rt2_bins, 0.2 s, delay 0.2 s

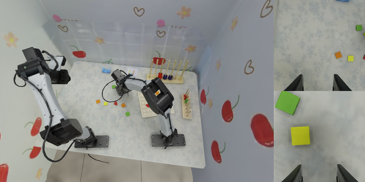R 339 50 43, 33 16 -93, 46 -89 1, 39. L 260 321 313, 48 -3 -87, -4 -100 1, 34. Camera -168 -46 914, 50 0 -87, -1 -100 -1

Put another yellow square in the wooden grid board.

0 129 131 124 128 129 129 155 129 128 129 128 128 129 170
